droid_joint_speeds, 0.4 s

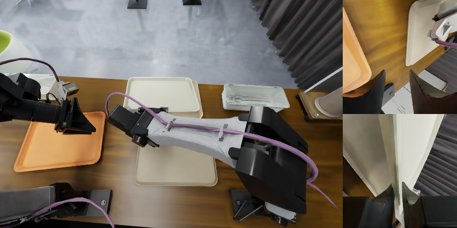R joints 64 125 90 -34 48 -32, 319 27 73, 78 -10 -62, 62 -2 78, 10. L joints 20 89 59 -67 44 20, 222 277 115, 16 -69 -71, -1 -72 70, 35. Camera 56 2 552, 46 0 -89, 0 -100 0

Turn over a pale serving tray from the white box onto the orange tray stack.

[0.00, 0.01, -0.01, 0.02, 0.00, 0.00, 1.00, 0.00, 0.00, 0.00, 0.00, 0.00, 0.00, 0.59]
